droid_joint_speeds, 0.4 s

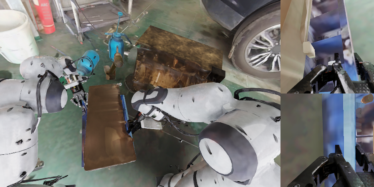R joints 27 1 -6 -152 46 133 -31, 305 -80 101, -33 45 -83, -12 85 50, 28. L joints -7 47 10 -86 -26 78 13, 481 215 91, -74 -36 -57, -13 90 -41, 28. Camera 3 0 920, 58 -16 -80, -9 -99 14

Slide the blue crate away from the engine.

[0.00, 0.01, 0.00, 0.00, 0.00, 0.00, 0.00, 0.68, 0.00, 0.00, 0.00, -0.01, 0.00, 0.00, 0.00, 0.68]
